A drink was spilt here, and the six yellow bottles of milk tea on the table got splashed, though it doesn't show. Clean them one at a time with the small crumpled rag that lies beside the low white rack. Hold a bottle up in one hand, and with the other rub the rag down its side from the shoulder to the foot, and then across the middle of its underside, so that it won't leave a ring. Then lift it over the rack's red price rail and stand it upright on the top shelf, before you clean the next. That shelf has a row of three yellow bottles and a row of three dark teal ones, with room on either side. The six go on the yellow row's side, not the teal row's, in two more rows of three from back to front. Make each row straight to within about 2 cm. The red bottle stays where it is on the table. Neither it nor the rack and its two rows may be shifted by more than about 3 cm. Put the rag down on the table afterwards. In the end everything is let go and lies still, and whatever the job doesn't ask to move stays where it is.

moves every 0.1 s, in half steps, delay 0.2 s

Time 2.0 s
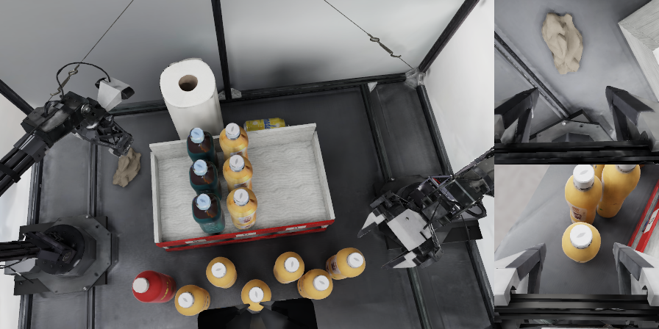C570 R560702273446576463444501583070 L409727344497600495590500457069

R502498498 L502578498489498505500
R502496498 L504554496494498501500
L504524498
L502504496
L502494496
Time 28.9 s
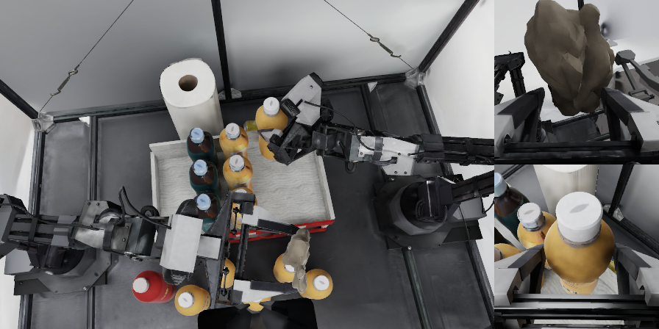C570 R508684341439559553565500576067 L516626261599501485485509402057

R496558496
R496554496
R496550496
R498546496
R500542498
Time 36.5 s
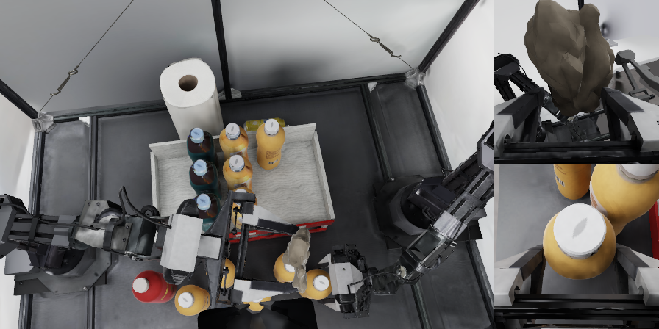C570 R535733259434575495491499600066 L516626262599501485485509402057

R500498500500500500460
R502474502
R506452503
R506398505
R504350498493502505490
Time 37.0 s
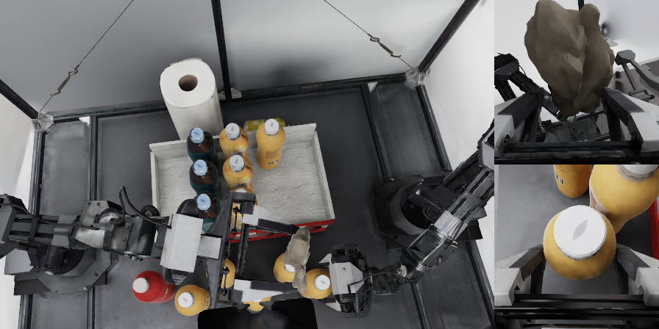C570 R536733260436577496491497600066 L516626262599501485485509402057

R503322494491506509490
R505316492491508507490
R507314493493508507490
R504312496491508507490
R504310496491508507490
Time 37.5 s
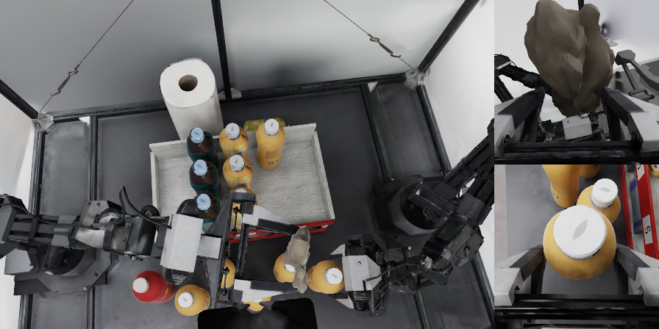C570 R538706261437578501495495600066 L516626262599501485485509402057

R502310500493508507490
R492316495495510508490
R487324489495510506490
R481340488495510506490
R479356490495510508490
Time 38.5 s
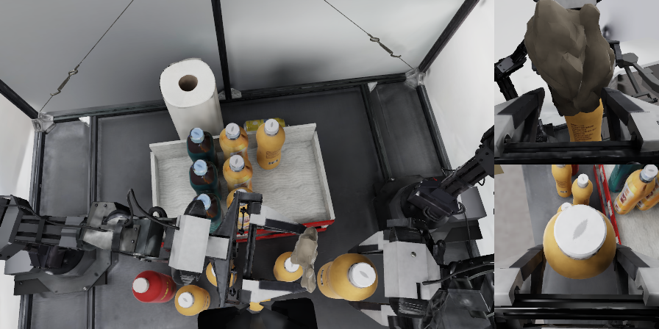C570 R535648258437577507507497600065 L520626262599499486486509401057

R498478504495502508490 L511496495
R498480504497502508490 L504498496
R498480504497500508490 L500496496
R500484502497500506490 L502498496
R502490500 L502502498
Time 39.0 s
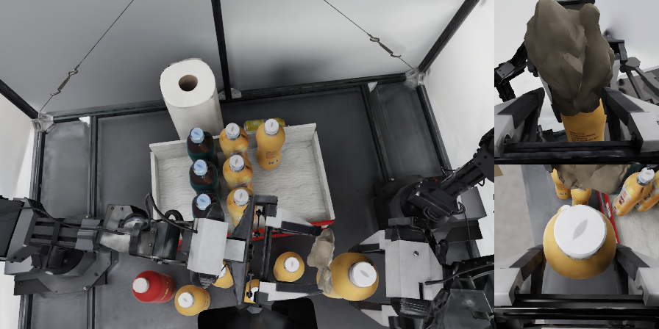C570 R534646258436577508508497600065 L524626261599497486487510401057

R502492500
R502496498 L500498496
R500498500
L500502496
hold
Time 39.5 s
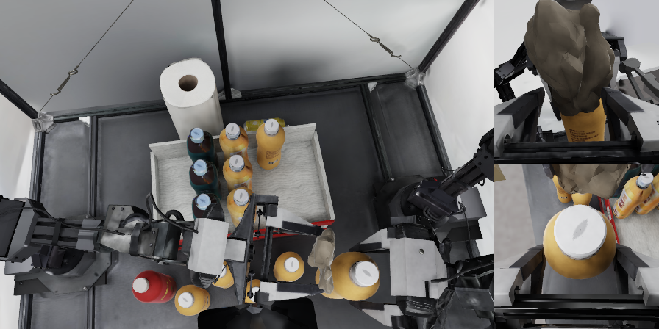C570 R534645258435576507508498600065 L525626261599497486487509401057

R502498504
R500498502
hold
L508500497
L517500490
L522502486502502502490
L522502486
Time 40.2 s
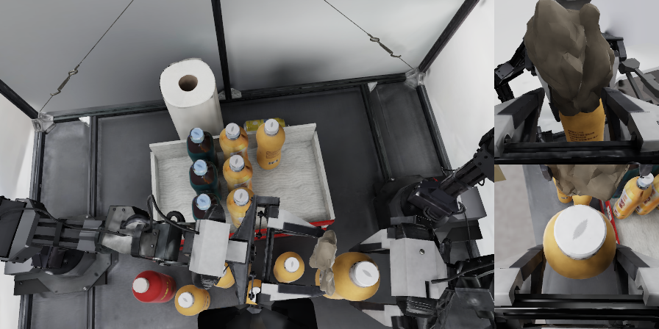C570 R534645258435576507508498600065 L525626260599496486487509401057

L513502491
R498500504 L508504497
R495502508 L504504498
R495502506 L504506500
R495502508 L504506500
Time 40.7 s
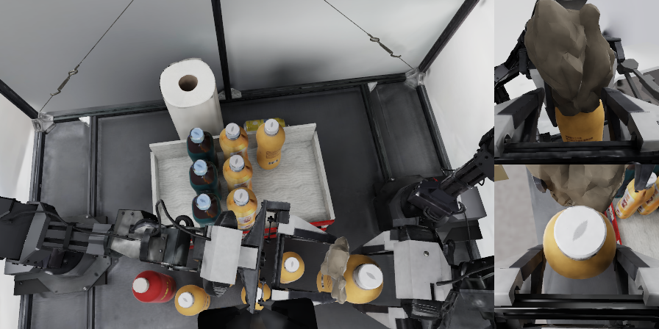C570 R535645257435576505507498600065 L528626259599497485486509401057

R495502508 L504506500
R495502506 L504504500
R495500506 L504508498
R497500508 L504506500
R495502506 L504506500
R495502506 L504506498
R495502506 L502504498
R495500506 L502506498
R495502506 L502506500
R495502506 L498514502
R495502506 L490524501
R495502506 L488538501
L488550499
L496568498
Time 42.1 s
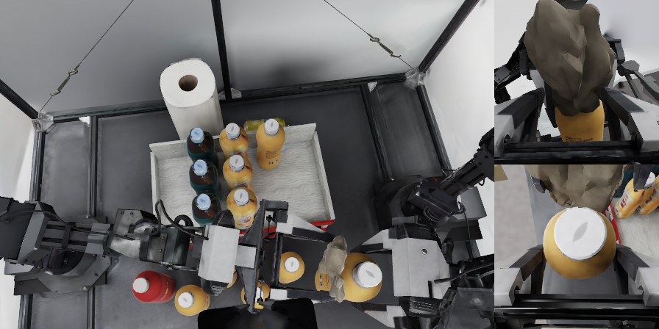C570 R534645258435576506508498600065 L527626259599495486486510401057

R502502498500500502490 L502586496499502506490
R502500496 L509596495499502508490
R500498496499498506490 L514606498501500510490
R502492500499498508490 L520614500503500510490
R500488502497500512490 L520618500503500512490
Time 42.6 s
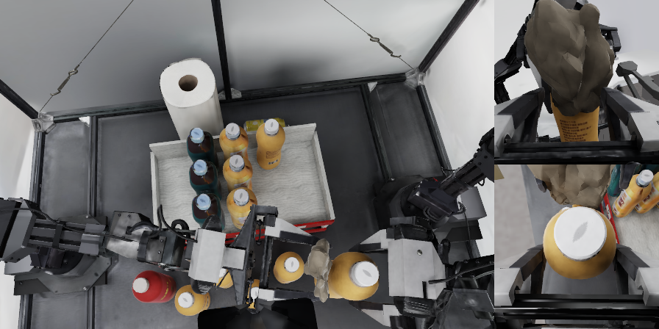C570 R534646258436576508508497600065 L524633259598491485486509401057

R497484510496502514490 L520618504503498512490
R497484512498502514490 L516612504503498510490
R499490506499500510490 L509598505501500506490
R504494502499500510490 L505590507
R506496499499498510490 L505588507
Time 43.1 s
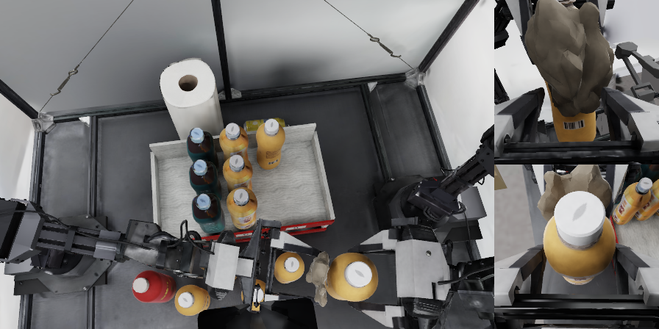C570 R533645258431572507509498600066 L527653257599495484485509402058

R506496499499498508490 L505588507
R506498497499498508490 L505590507
R507500495501498506490 L507592509
R507500495499496506490 L505596509
R509500495 L501600510
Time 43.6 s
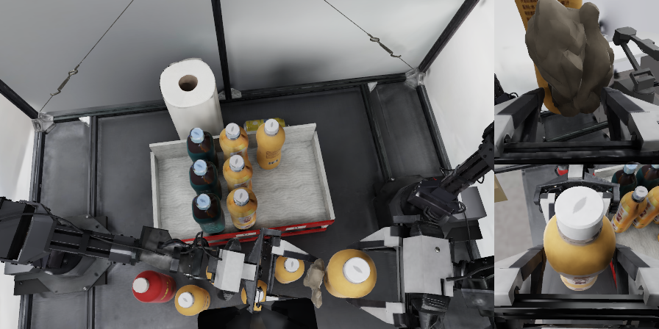C570 R533644259426567509510498599066 L528670257599496483484509402057

R509500493500496504490 L499608510
R509502493 L499608512
R509502493 L519588512505496511490
R509502493500498502490 L539566512508496519490
R504502496 L549532514508496521490
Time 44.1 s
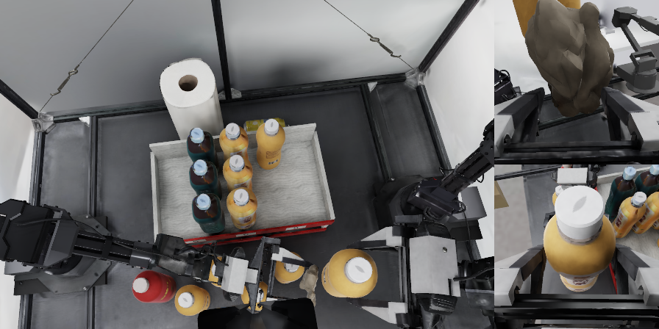C570 R533644259424564508509498600066 L529692256599498483483509402057

L549506516506496519490
L531496512505496511490
L513492511
L503490508
L501488508
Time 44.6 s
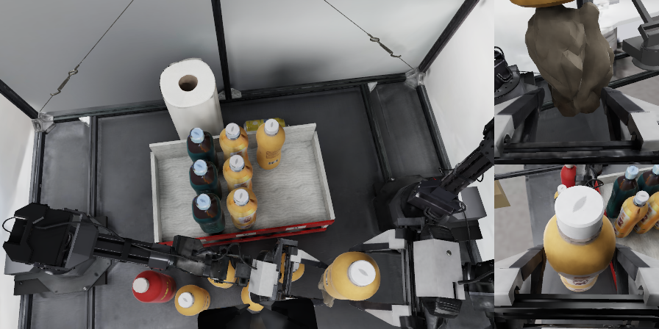C570 R534644258424564508508498600066 L537700257598512485484512402057

L501488508
L501488510
L499492508
L499492506
L500494504
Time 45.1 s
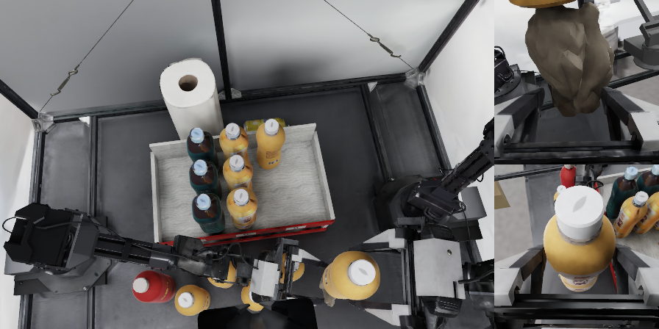C570 R534644258423564508509498600066 L537700258598512485484512402057

L500492504
L498490500
L498492500
L498492500
L498492500
L500494500
L498492500
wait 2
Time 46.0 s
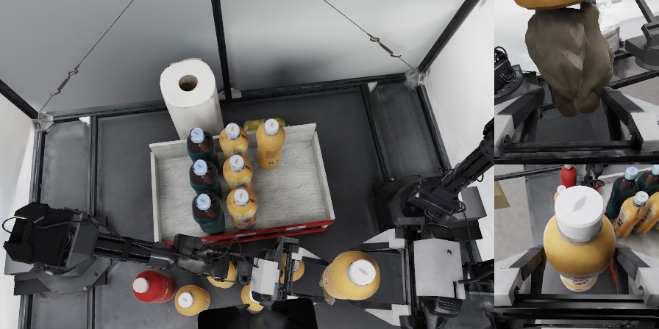C570 R534644258423564508509498600066 L537699258598512486485512402057

hold
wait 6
L502496496500502496490
L503490492499502494490
L505494494
L503492492
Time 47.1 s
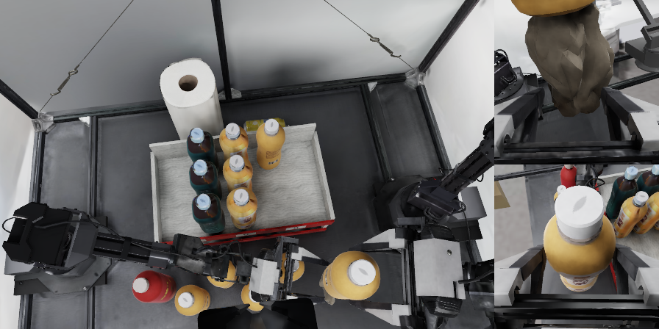C570 R534644258423564508509498600066 L537698258598510486484512402057

L503490494
L503492494
L502488496
L501482494
L500484496
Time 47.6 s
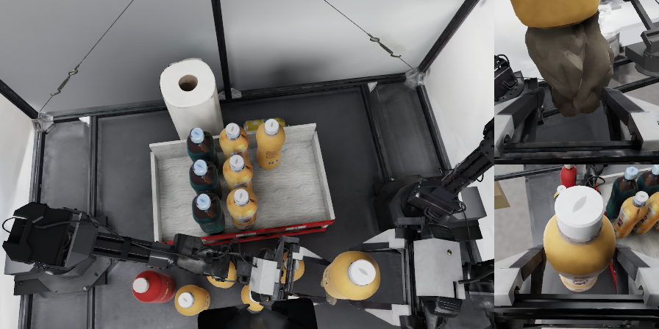C570 R534644258423564508509498600066 L538696258599509486485512402057

L500482496
L500476496
L500474496
L500500500500500500490
L500500500
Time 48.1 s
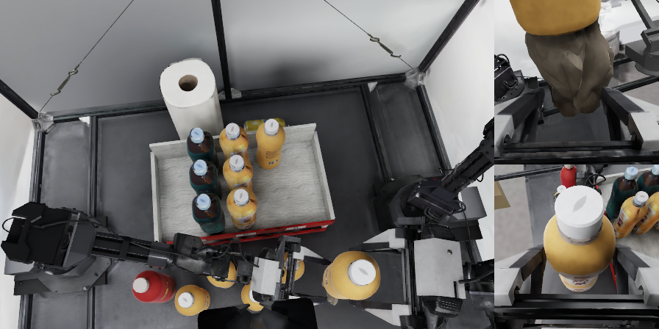C570 R534644258423564508509499600066 L538695258598511486484512402057

L500496498
L498496496
L497492492498502496490
L498488486497504494490
L494488467497506494490
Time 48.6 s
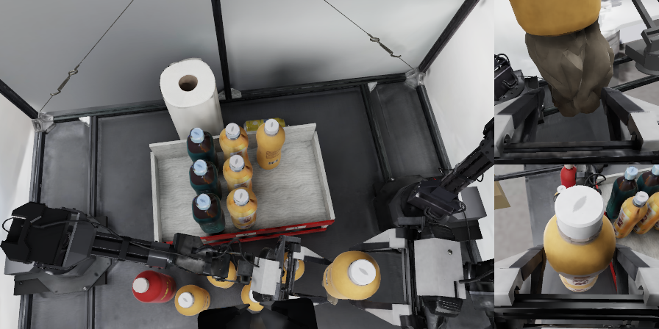C570 R534644258423564508509499600066 L538695258598511486485512402057

L491492451499510494490
L490492428500514496490
L488496406500518496490
L486498390502520496490
R500502504 L484498373502522496490
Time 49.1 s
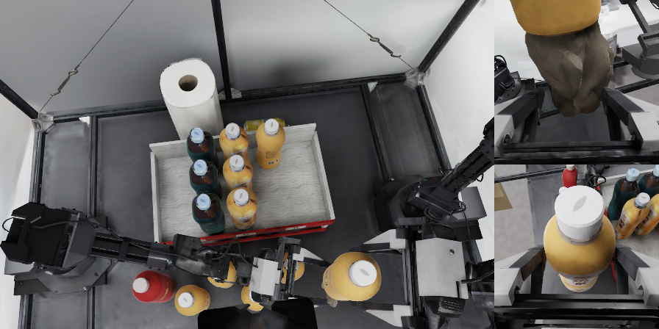C570 R534644258423563506508500600066 L538694257598509485484510402057

R499502506 L483504365503524494490
R497502506 L484510369503524494490
R496500504 L486514388504520496490
R496500498 L491530415502516500490
R499498494 L500536460502508502490
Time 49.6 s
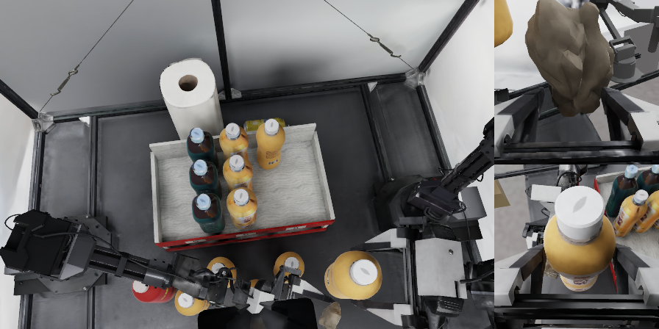C570 R534644259424564508509498600066 L535693238596506473473510404057

R499498494 L506528487
R499498494 L507522493
L505522494
L505522494
L505522492
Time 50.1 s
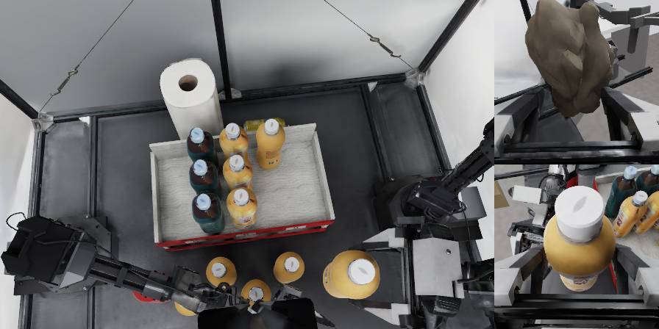C570 R534644258424564508509498600066 L534694231595506469468512406057

L505518494
L502510498
hold
hold
hold
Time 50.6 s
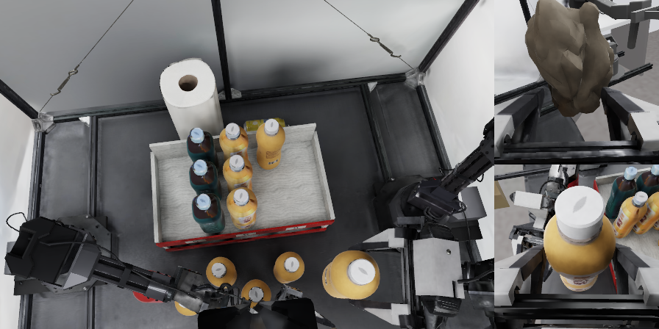C570 R534644258423564508509498600066 L535697230595507468468512406057

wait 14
R489500527500508502490 L479492508
R478500550500516502490 L456484515
R459526592502528502490 L416464533
R444548626502538504490 L388436546498498498490
R439578634501534506490 L395404555498496496490
R440600626503528506490 L417384561498492496490
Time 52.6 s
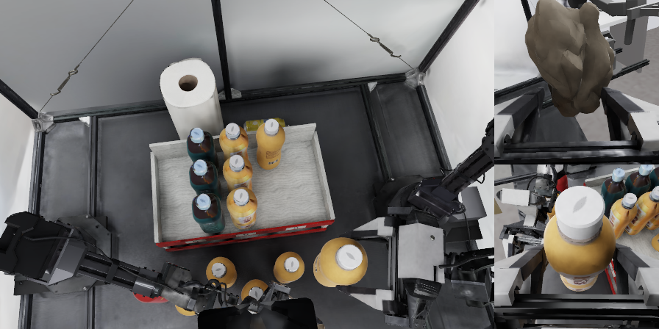C570 R529647266424563515518498598066 L526695233594508468467511406057

R448608621503526506490 L452370567498490496490
R454608624502530504490 L477366564498488496490
R461598634502536502490 L491356559498488496490
R466592643502540502490 L496346556497488494490
R472584646502540502490 L494344556497490492490
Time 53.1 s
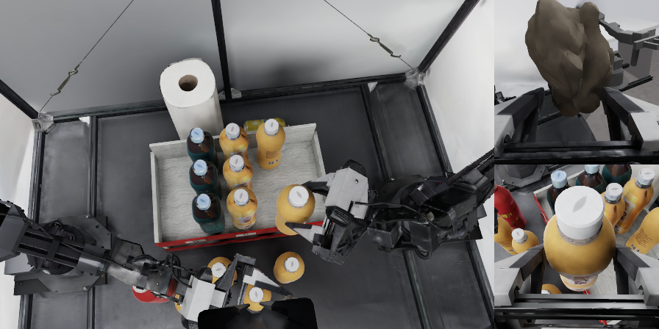C570 R516669293427560534541498591066 L514669245596505474473511404057

R472584640502538500490 L496344558499490492490
R478586602502528498490 L494362552499490494490
R485588565502518496490 L495376546496492496490
R495578530500508496490 L496410532498494496490
R498570514 L502442522
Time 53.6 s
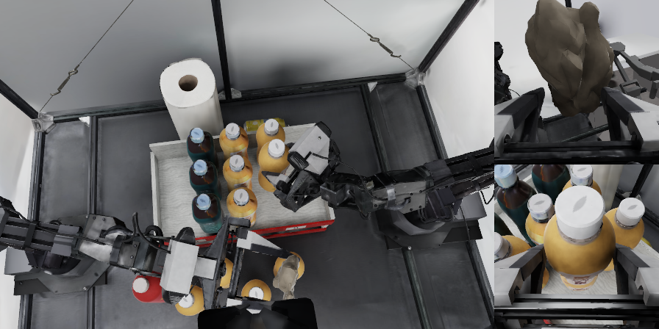C570 R509687320437558552563499577066 L513637256598499482482510402057

R503560510 L507478513
R505560511 L508498505
R507554513 L508508503
R507550513 L508508501
R507532513 L508508501
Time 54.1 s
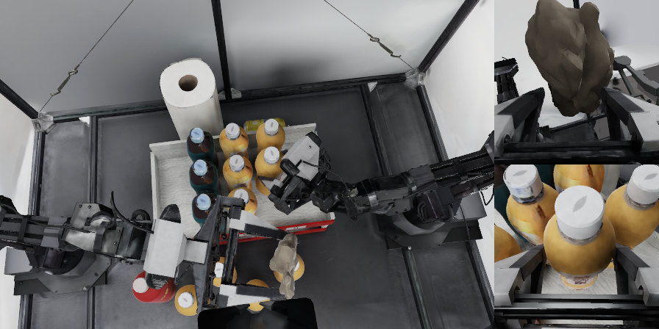C570 R508700321438558552564500577066 L513626260599497484484510402057

R509518513 L506508503
R508510515 L506506505
R508508515 L504504500
R509508513
R509506513
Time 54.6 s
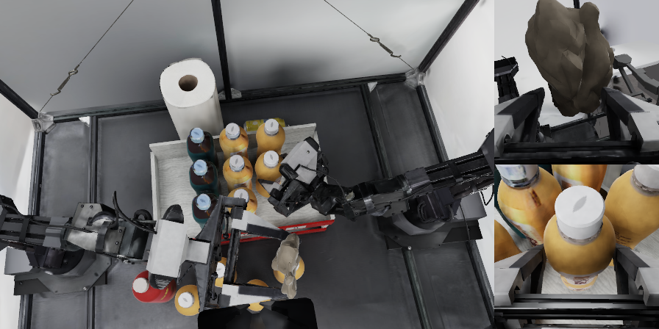C570 R508704321438558552564499577066 L513626260599498484484510402057

R507506511
R503502506
hold
hold
hold
